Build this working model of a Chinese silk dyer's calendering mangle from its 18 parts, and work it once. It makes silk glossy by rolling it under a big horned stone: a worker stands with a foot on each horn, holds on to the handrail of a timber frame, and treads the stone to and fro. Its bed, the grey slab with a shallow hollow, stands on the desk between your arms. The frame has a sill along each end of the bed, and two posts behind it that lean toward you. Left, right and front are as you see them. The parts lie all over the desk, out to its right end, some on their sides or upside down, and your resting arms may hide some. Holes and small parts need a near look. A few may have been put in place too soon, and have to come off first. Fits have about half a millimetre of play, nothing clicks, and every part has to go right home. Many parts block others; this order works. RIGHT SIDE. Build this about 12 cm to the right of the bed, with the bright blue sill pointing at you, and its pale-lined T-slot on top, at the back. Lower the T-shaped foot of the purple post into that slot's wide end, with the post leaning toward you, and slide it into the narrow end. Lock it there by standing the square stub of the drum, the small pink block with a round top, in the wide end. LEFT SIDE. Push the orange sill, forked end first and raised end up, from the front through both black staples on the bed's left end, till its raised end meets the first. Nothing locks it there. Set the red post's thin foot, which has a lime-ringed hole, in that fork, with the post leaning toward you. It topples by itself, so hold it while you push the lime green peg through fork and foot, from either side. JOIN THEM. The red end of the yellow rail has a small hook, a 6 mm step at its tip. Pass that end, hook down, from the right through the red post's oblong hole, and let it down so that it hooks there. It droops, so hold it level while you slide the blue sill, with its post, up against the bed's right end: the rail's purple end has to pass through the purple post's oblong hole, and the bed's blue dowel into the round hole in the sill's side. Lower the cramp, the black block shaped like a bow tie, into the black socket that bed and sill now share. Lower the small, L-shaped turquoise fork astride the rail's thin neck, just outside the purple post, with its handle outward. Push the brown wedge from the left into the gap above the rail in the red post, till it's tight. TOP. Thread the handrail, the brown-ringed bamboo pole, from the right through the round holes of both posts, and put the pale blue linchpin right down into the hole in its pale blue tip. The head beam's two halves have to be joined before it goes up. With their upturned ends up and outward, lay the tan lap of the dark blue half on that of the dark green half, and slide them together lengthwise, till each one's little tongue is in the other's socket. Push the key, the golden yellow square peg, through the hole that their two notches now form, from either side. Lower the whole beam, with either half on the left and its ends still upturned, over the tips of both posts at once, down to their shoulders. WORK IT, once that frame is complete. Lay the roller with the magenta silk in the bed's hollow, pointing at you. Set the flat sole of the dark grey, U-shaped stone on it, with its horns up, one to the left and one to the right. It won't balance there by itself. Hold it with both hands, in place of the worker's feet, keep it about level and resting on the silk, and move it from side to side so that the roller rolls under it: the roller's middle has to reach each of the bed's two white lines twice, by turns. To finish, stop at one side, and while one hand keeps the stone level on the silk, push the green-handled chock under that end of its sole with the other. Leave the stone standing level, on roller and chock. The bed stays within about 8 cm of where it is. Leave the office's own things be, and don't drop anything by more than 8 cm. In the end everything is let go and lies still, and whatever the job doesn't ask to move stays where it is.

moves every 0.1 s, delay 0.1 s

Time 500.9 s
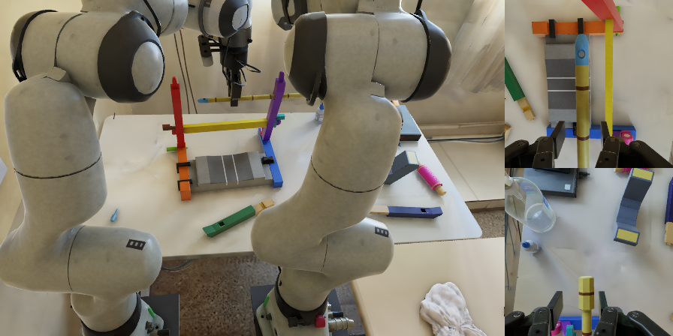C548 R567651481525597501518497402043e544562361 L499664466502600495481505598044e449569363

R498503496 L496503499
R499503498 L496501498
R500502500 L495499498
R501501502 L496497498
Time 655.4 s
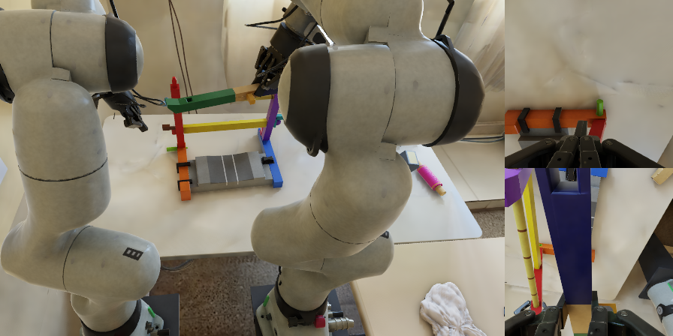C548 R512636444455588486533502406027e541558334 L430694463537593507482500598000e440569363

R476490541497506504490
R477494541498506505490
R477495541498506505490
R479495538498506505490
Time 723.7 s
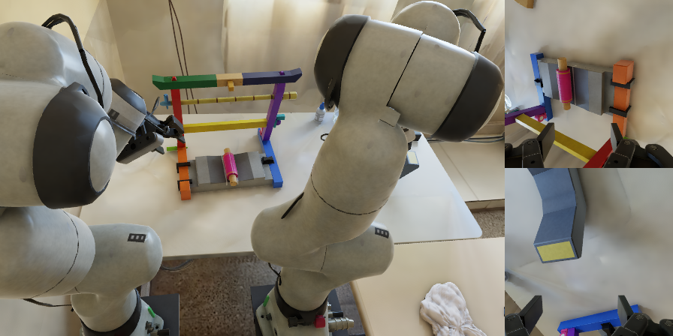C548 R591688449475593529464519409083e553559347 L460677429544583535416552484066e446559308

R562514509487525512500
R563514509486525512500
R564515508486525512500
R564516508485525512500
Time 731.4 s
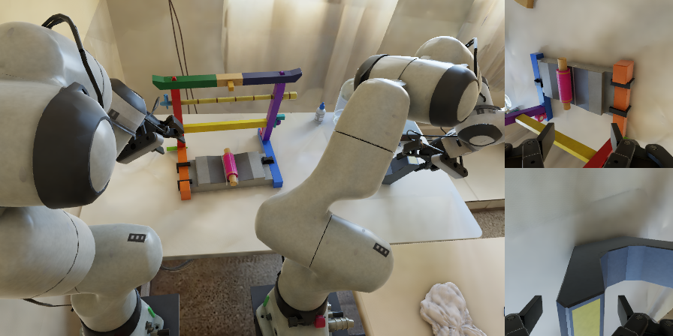C548 R643711455453584529414449508083e582592389 L460677429544583535416552484066e446559308

R497498500
R497498500
R498498500
R498499500
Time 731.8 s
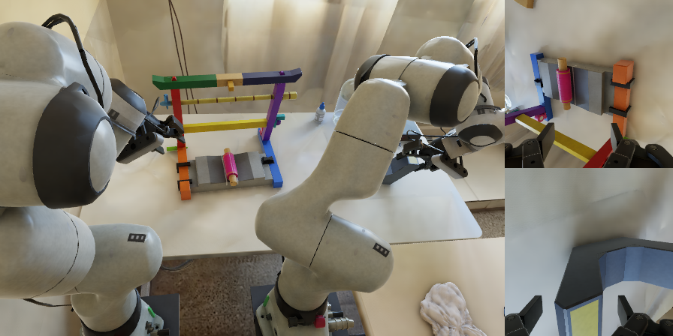C548 R643711455453583529415449508083e582592389 L460677429544583535416552484066e446559308

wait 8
R500499499501500499460
R500499499501500499460
R500499499500500500460
R499499499500500500460
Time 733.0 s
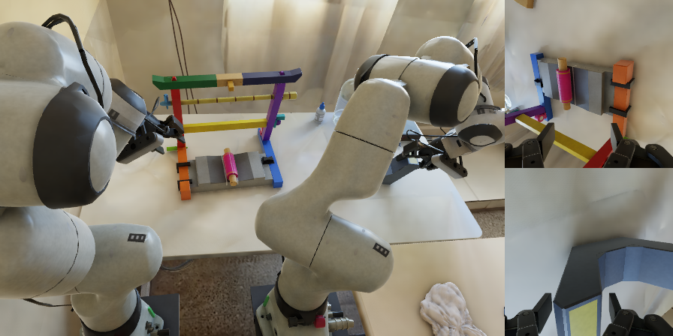C548 R643711455453583529414449507058e582592389 L460677429544583535416552484066e446559308

R499499499500500500460
R500500499500501500460
R500500499500501500461
R500500499500501500461
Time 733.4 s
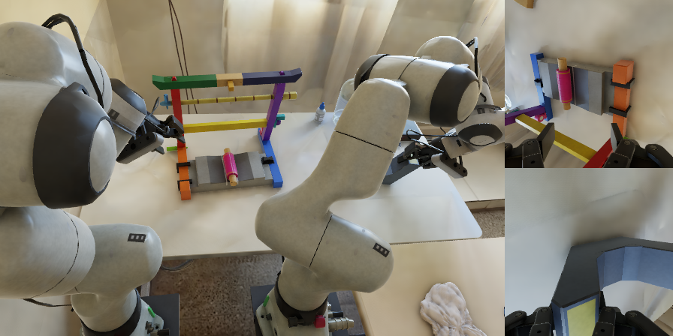C548 R642710455452583529415449507040e582592389 L460677429544583535416552484066e446559308

R500500499500501500461
hold
hold
hold
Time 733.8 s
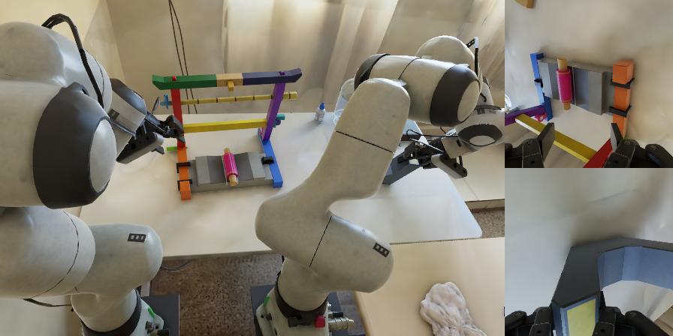C548 R642710455453583530415449507040e582591389 L460677429544583535416552484066e446559308

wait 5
R500497500 L512498509
R500494500 L523495518
R500493500 L524495519
R500478500 L530494526
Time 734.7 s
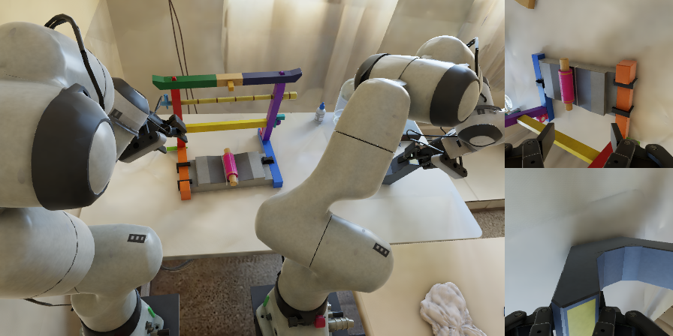C548 R642710455453583530415449507040e582591389 L463676429544583535415551485066e446559308

R499463500 L533496531
R499461500 L528500529
R484456500499498500490 L520504524
R470455499 L511508518498498498500
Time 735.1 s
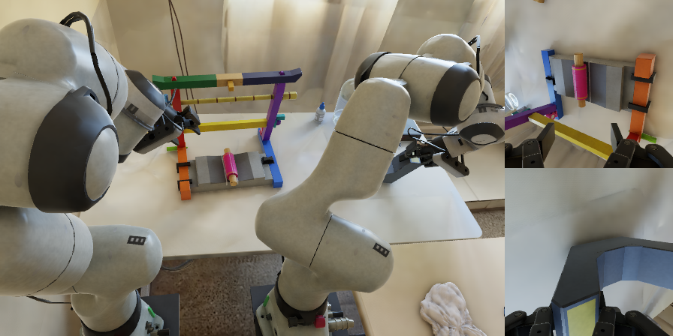C548 R643707455454583531414450507040e581589388 L471672434543583536415551486066e447559309

R460457498498497501490 L505509514498498498500
R451463498498497501490 L503508512498498498500
R448469497498497501490 L504506512e506499518
R446473496498497501490 L504505512e507499518
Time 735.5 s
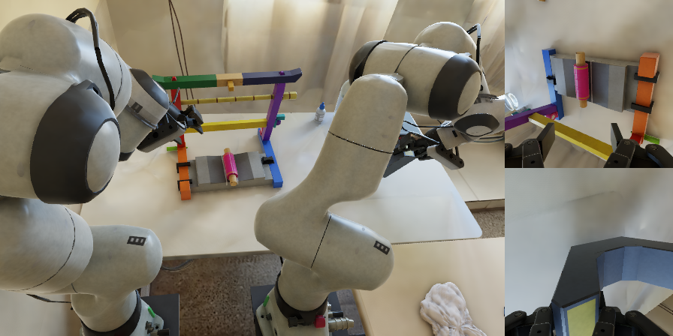C548 R633701456453583529414450504040e575583384 L472673435543583535415551485066e447559312

R459476496 L503506511
R460476496 L500506508
R460475497498499500490 L499505505
R456474498499498500490 L498502502
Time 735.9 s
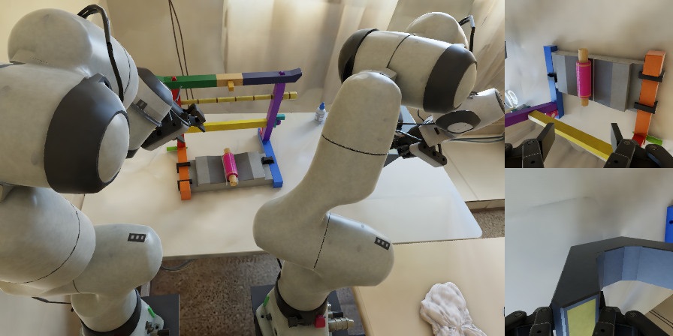C548 R620700455452583527414449501040e569577381 L473674438544583535416551483066e448558315

R463474499
R460473500499498501490 L500498497
R459473500499498501490 L501498496
R455473501499498501490 L501498496
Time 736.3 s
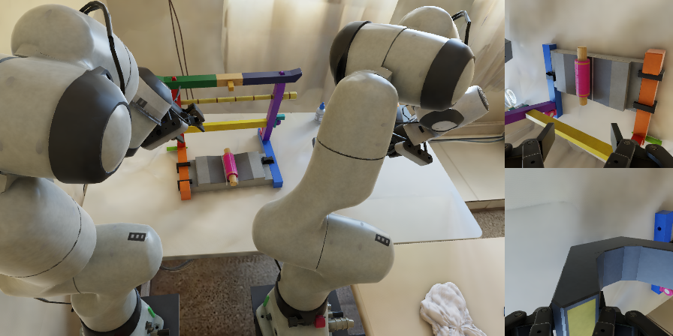C548 R608700454451584525414450499040e564572377 L473675439544583535416552483066e448558317

R464473502 L500498496
R462473502500498500490 L499498497e507501493
R461472501 L499497497e508501493
R456472501500498500490 L499497497
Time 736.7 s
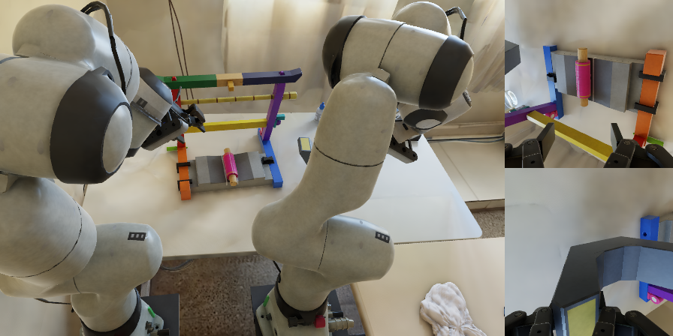C548 R596699454450584524414450497040e560569373 L473675438544583534416552483066e449558317

R465473502 L499496498
R463472502500498501490 L500495498
R462472503 L500497498
R457472503500498501490 L500499498
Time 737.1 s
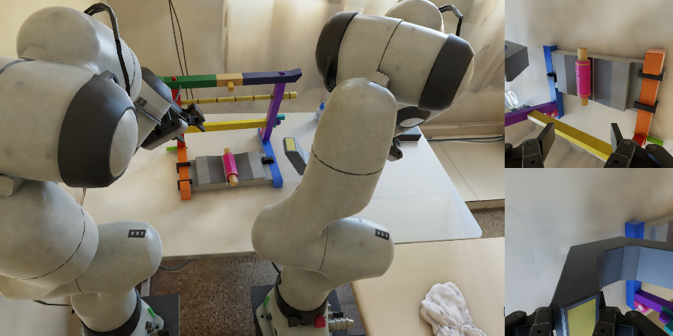C548 R585698453450584522414450495040e556566368 L473674438544583535416552484066e450558316

R466473504 L499501497
R463472504500498501490 L499503497
R462472505501498500490 L499503498
R458472505
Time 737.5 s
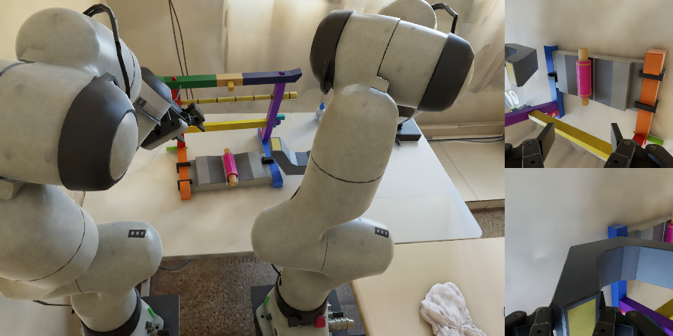C548 R573697453449584520414450492040e553564364 L473674438544583535416552484066e450558316

R466473505 Le506501499
R463472505501499501490 Le507501499
R461471506501498502490
R456471507
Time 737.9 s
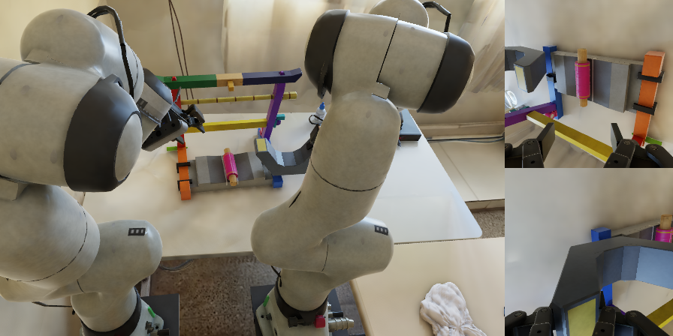C548 R562696452449584518414450490040e551562360 L473675437544583535416552483066e451559316

R465472509 L501498501
R462472509502500501490 L501498501
R459471510502499502490
R454471510502499502490
